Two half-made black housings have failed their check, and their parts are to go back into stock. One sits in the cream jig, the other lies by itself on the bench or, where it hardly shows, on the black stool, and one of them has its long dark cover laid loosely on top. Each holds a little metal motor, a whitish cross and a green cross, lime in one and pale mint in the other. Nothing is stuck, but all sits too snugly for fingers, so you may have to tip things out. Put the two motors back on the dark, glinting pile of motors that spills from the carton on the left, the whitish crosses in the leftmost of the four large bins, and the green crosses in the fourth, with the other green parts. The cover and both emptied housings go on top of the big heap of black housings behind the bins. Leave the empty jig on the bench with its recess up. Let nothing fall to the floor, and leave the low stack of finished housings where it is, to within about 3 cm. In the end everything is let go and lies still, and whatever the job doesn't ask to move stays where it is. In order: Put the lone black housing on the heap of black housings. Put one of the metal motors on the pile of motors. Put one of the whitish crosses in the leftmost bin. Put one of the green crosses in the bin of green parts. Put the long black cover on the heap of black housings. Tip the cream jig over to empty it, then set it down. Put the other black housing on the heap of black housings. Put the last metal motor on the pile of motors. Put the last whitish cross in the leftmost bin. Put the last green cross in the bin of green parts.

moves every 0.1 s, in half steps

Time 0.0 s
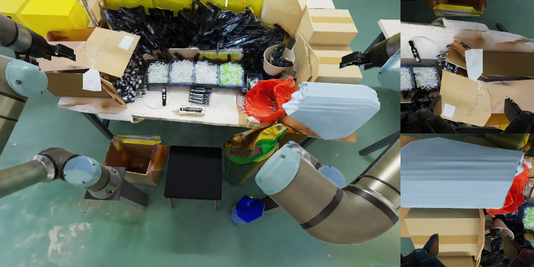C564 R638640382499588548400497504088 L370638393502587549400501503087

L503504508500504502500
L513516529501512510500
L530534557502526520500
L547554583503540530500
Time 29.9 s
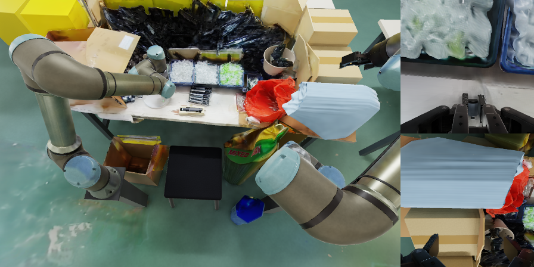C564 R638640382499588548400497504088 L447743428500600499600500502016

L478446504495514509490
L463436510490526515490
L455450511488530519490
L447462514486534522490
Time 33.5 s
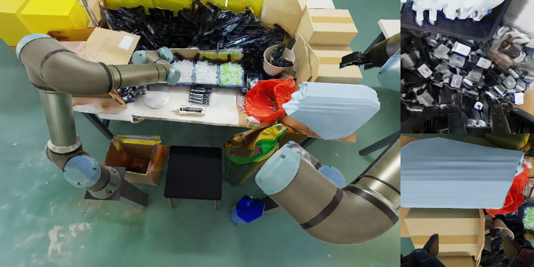C564 R638640382499588548400497504088 L396724440423564504517526405033

L548446499
L560436498
L558440498
L536462498
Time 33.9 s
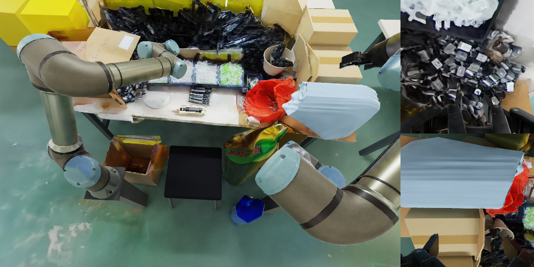C564 R638640382499588548400497504088 L406713440423564504517526405033

L516484500
hold
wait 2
L504506498502498496500
L515520488505492487500
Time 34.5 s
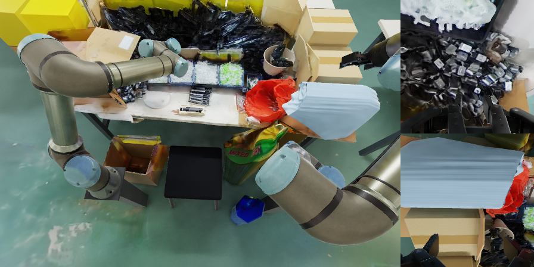C564 R638640382499588548400497504088 L407713440424565504518526405033

L531540474509484475500
L550558464512476462500
L572568458515472452500
L590570458514470444500
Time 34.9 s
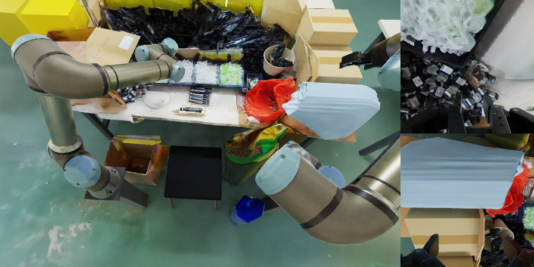C564 R638640382499588548400497504088 L417723434442581500538527412033

L604564457514470440500
L610552458511472438500
L610538460509476439500
L605522465506480443500
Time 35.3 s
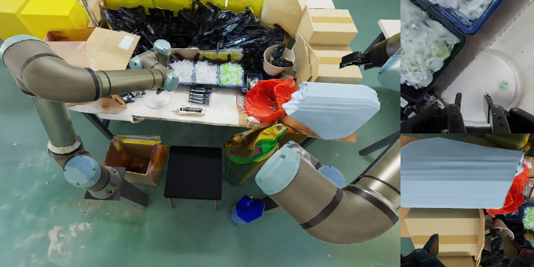C564 R638640382499588548400497504088 L435732427473596499559516421033

L591510470505484451500
L572500476502488464500
L544498483501494476500
L519498492501498490500
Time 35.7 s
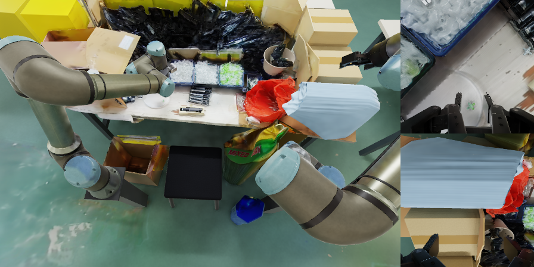C564 R638640382499588548400497504088 L449733423499600500567500426033

L504500496
hold
hold
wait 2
L506502499500506500500
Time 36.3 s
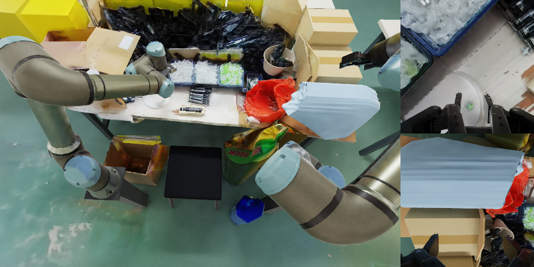C564 R638640382499588548400497504088 L449733422500600500567500426033

L522504500500520500500
L546506497500538500500
L568508495500554500500
L582510491500566500500
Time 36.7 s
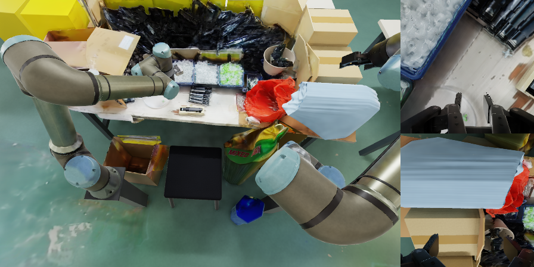C564 R638640382499588548400497504088 L458734421500600500547500412033

L589512488500572500500
L589512486500570500500
L581512485500564500500
L563510487500552500500
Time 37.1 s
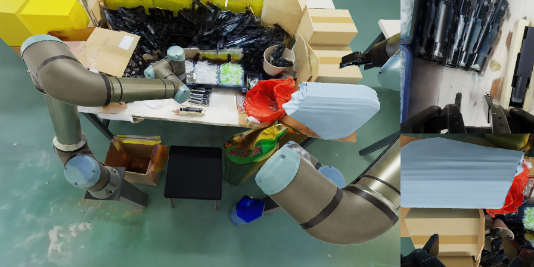C564 R638640382499588548400497504088 L473736419500600500506500400033

L541508490500534500500
L520504496500514500500
L508502499
hold
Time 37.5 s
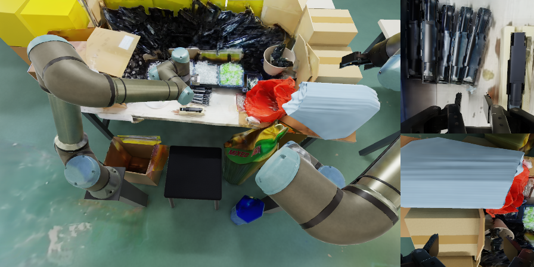C564 R638640382499588548400497504088 L476736418500600500495500400033

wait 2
L502504502500500516500
L502508502501500532500
L502510502503500544500
L500510500503500544500
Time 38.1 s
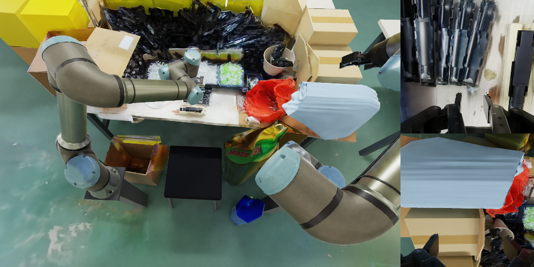C564 R638640382499588548400497504088 L477737418484599501495500400033

L502510500501500544500
L502510500501500544500
L502516502501500526500
L500522500501500510500
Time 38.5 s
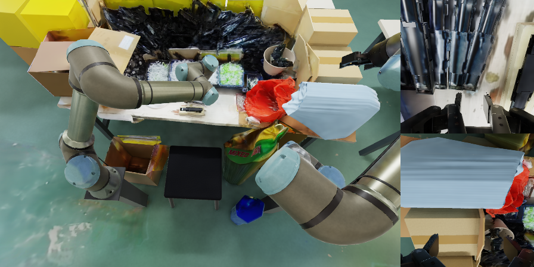C564 R638640382499588548400497504088 L477739418459591502495500400033

L500522500
L498518498
L498510500500500502494
L498504500500500502494
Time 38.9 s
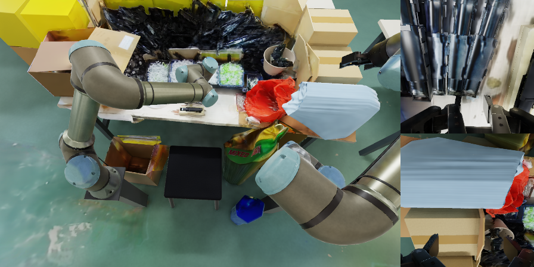C564 R638640382499588548400497504088 L477743418459591502495500400030

L498502500500500502467
L500500500500500500473
L500502500500500500474
L500502500500500500488
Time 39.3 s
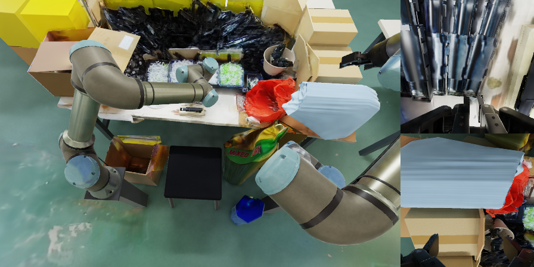C564 R638640382499588548400497504088 L477743418459591502495500400012

L498502500500500500488
L498500500500500500488
L483468514504494498490
L467434526510486495490
L441416549517474492490
L430424558521468490490
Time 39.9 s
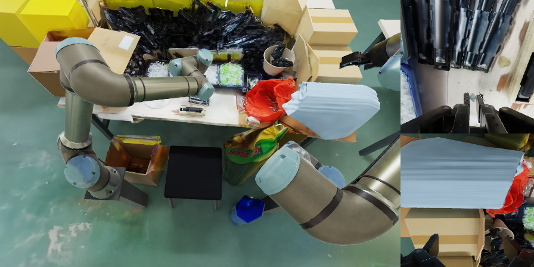C564 R638640382499588548400497504088 L471732424462592504506507400012

L421432569523464489490
L421432567523466489490
L421432567523466489490
L421432567523464489490
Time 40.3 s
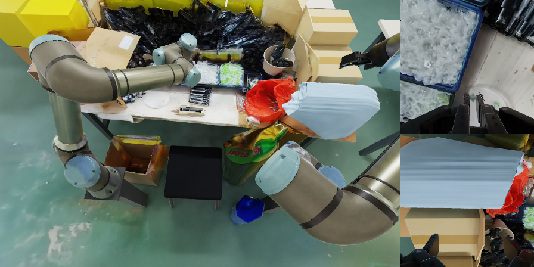C564 R638640382499588548400497504088 L457720436467594510528520406012

L421432569523464487490
L421432569523464489490
L450452544515478492490
L478478518508490497490
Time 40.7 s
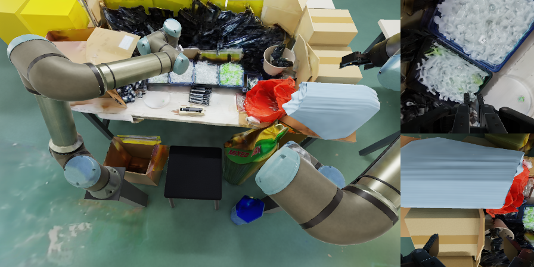C564 R638640382499588548400497504088 L445711446469594515546528416012

L500496502
hold
hold
L491520509502496498490
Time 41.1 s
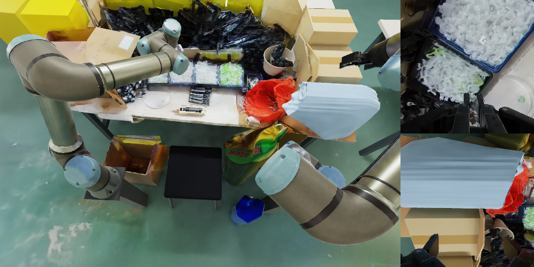C564 R638640382499588548400497504088 L445711446470594515546529416012

L471572529508488495490
L448620544511480495490
L448612538511480495490
L470560519506488497490
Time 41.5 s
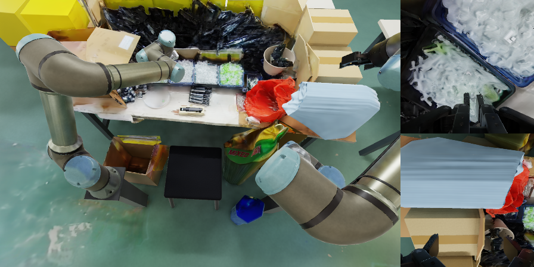C564 R638640382499588548400497504088 L438726452471594518554532422012

L490518503
hold
hold
hold
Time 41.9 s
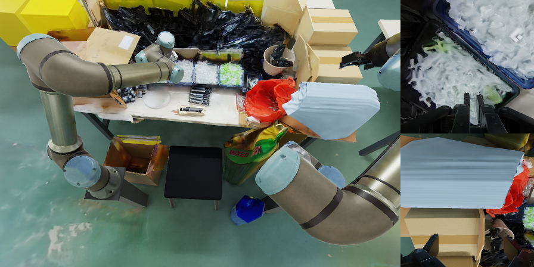C564 R638640382499588548400497504088 L437728452471594518556532423012

L500500500500500500521
L500500500500500500521
L500498500500500500521
L500498500500500500511
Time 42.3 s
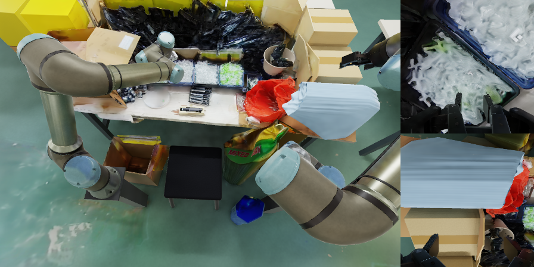C564 R638640382499588548400497504088 L437728452471594518556532423033

L502488500
L504478498
L506446497
L506422499
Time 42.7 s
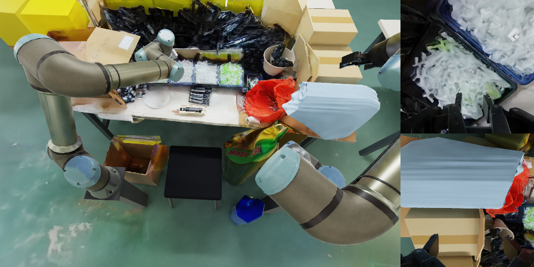C564 R638640382499588548400497504088 L437723452471594518556532423033

L506408499
L506410499
L504444500
L502474502
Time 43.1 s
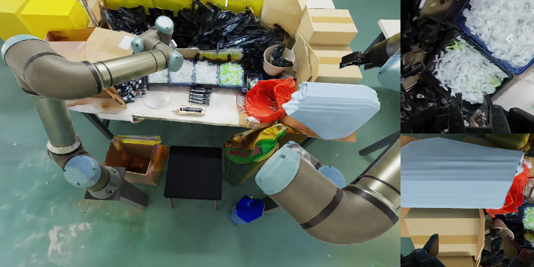C564 R638640382499588548400497504088 L438710452471594518556532423033

hold
hold
L505512487498502496500
L513548452493502487500
L522592405483504476500
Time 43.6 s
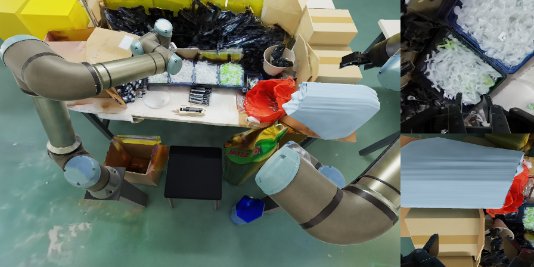C564 R638640382499588548400497504088 L439713449474595517556529423033

L528616368476504466500
L526614352474506463500
L519592363478506466500
L510560402485504477500
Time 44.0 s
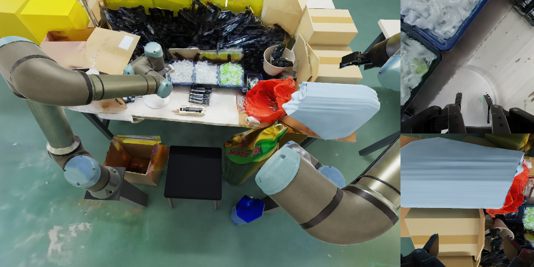C564 R638640382499588548400497504088 L444735422497600502557503418033

L505524455495502490500
L501504490
hold
hold
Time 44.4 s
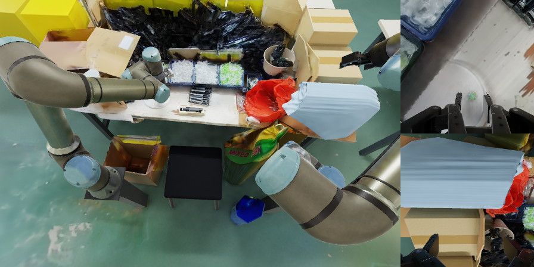C564 R638640382499588548400497504088 L444736419500600500557500418033

hold
L500508500
L498514498
L498522498
L498522498
L498524500
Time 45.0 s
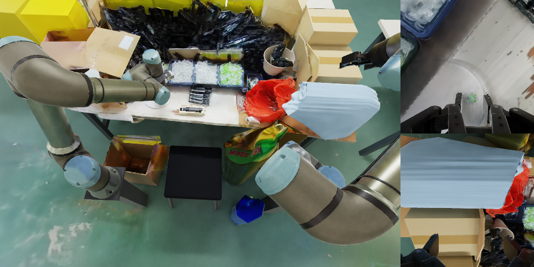C564 R638640382499588548400497504088 L444739418500600500557500418033

L498524498
L498522498
L500516500
L500510500498500500494
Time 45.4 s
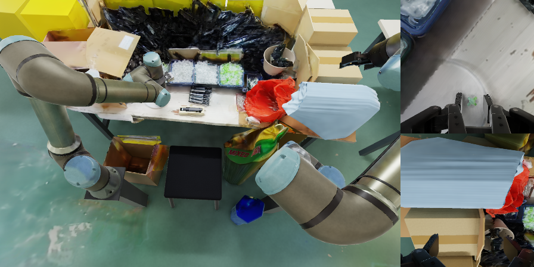C564 R638640382499588548400497504088 L444743418500600500557500418032

L500506500498500500494
L500502500500500500468
L500502502500500500473
L500500502500500500475
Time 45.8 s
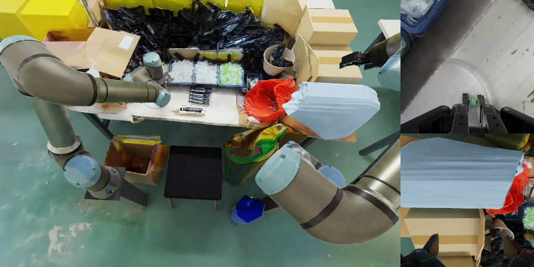C564 R638640382499588548400497504088 L444743418500600500557500418015

L500500500500500500485
L500500500500500500485
L500500500500500500485
L500456500504502496490
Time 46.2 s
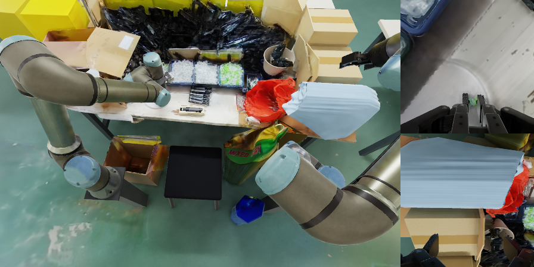C564 R638640382499588548400497504088 L444743418500600500557500418015

L502410500505502489490
L502374502510504483490
L500376502512504479490
L500420502510502485490
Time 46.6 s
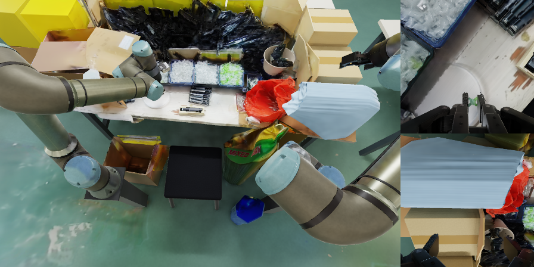C564 R638640382499588548400497504088 L444723419510599506555499416015

L498468500505500493490
hold
hold
hold
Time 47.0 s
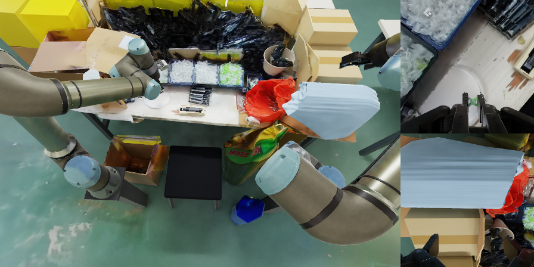C564 R638640382499588548400497504088 L444721419512599507555500417015

L521500512502502498490
L582494547507502489490
L665490593516504478490
L743488623525506467490
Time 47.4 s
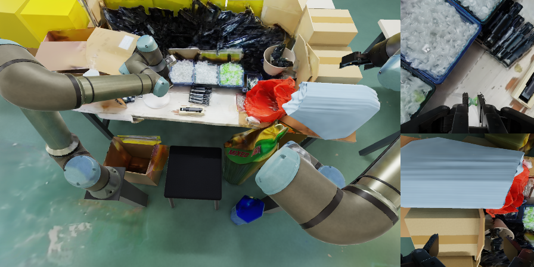C564 R638640382499588548400497504088 L463720429520597513554500416015

L793496625528508461490
L700498579517506474490
L706506564515506472490
L721508552517508468490
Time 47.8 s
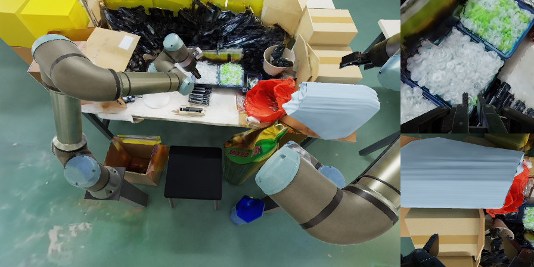C564 R638640382499588548400497504088 L504720445539589524550501413015

L781514554522510459490
L718518525516508466490
L638514509510506479490
L561508501503504490490
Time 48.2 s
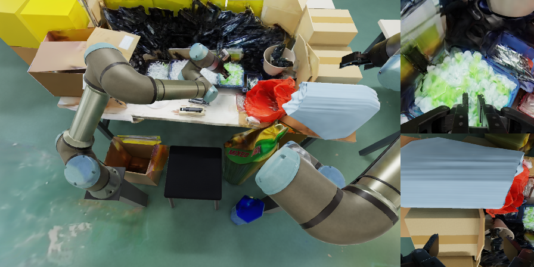C564 R638640382499588548400497504088 L540722450557577529546500411015

L516500500
hold
hold
hold
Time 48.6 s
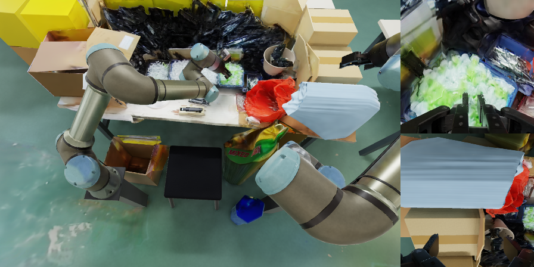C564 R638640382499588548400497504088 L542722450557577529545500411015

L500500502500498500518
L498500502500498500518
L498498500500500500518
L500498498500502500509
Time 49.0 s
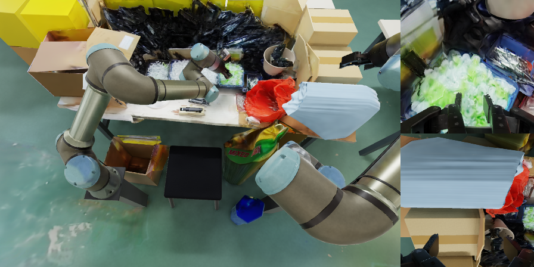C564 R638640382499588548400497504088 L541722450557577529546500411033

L496488498
L492478499
L490448497
L491428495
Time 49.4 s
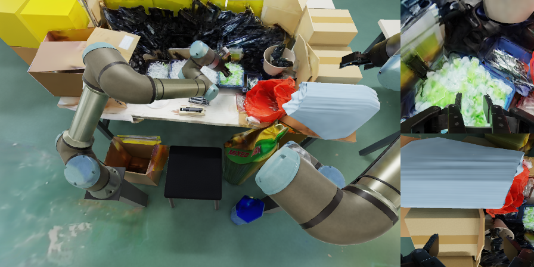C564 R638640382499588548400497504088 L541719450557577529545500411033

L491412495
L494412497
L496442498
L498472500
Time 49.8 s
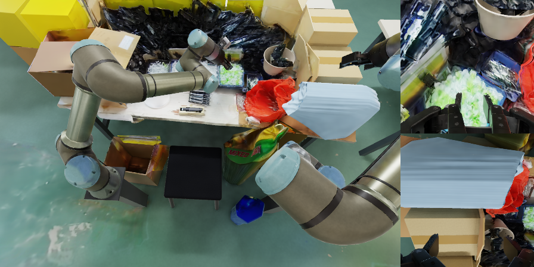C564 R638640382499588548400497504088 L539705449557577529545500411033

hold
hold
L491508487501502506500
L463534454498510520500
L419568406494522541500
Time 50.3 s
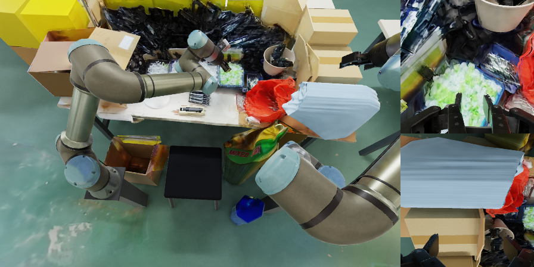C564 R638640382499588548400497504088 L535708444552581526542503409033

L374592363490536559500
L337600337487546568500
L314594327483550570500
L309580336481548564500
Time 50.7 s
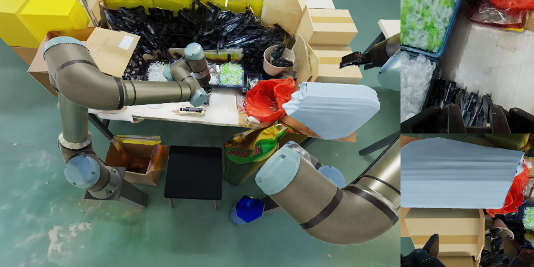C564 R638640382499588548400497504088 L506725416519598508513506401033

L333556365484542552500
L386534412488528534500
L447514459496514515500
L487506489
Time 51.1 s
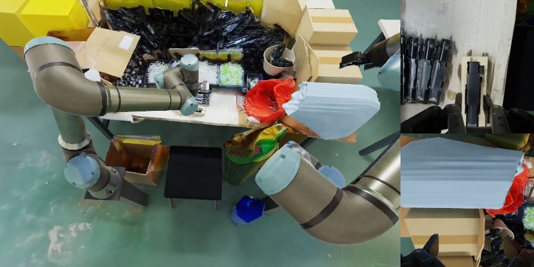C564 R638640382499588548400497504088 L487731401500600500496500400033

hold
hold
hold
L500512498
L502522498
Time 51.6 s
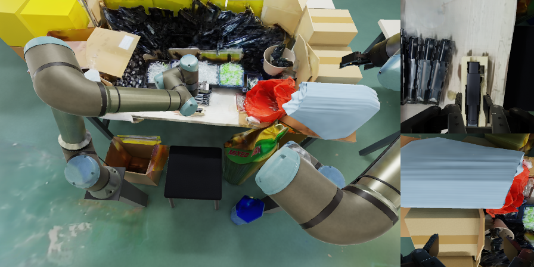C564 R638640382499588548400497504088 L487732401500600501496501400033

L504530496
L504532496
L502528498
L500524500
